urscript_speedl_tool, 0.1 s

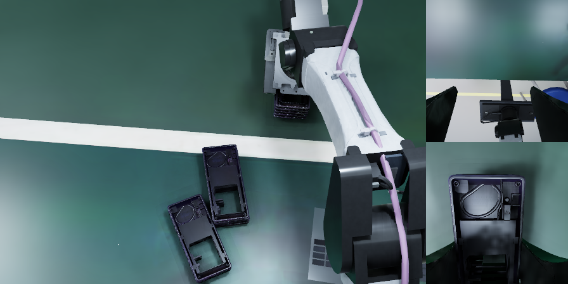R 136 781 484, 5 87 49, 100 -1 -9, 55. L -297 499 227, 2 90 43, 100 1 -7, 87. Camera 809, 0 90 44, 100 0 0

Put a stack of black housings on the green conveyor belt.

speedl(in_tool([0.004, 0.004, -0.008, 0.04, 0.01, 0.00]), a=5) # right
rq_move(108) # right
speedl(in_tool([0.000, 0.000, 0.000, 0.00, 0.00, 0.00]), a=5) # left
rq_move(0) # left
